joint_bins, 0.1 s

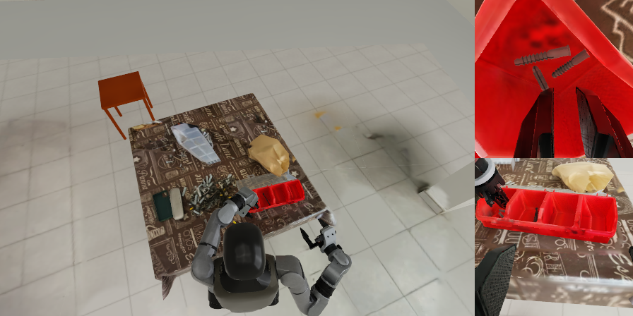R joints 23 -20 -68 -36 30 43 73, 166 -281 156, 89 37 -29, 37 -93 -4, 82. L joints -101 -2 -97 61 61 -56 -24, 346 -53 29, 36 -6 -93, 59 79 18, 15. Camera -95 29 1126, 53 -3 -85, -6 -100 0

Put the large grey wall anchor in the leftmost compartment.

128 128 128 128 128 128 128 255 127 129 129 125 126 127 126 46
